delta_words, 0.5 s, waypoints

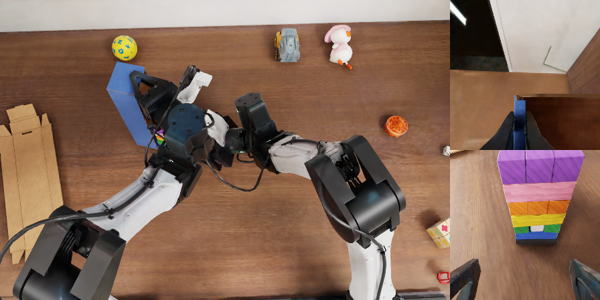R -65 850 352, -85 50 16, 21 5 98, 76. L -164 623 388, -66 -1 75, 0 100 1, 8. Camera 896, 0 93 37, 100 0 0

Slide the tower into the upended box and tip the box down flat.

R right 5 up 6 away 10 tipaway 2 cw 1 tipright 4 open 1 L left 1 near 1 tipaway 0 close 8
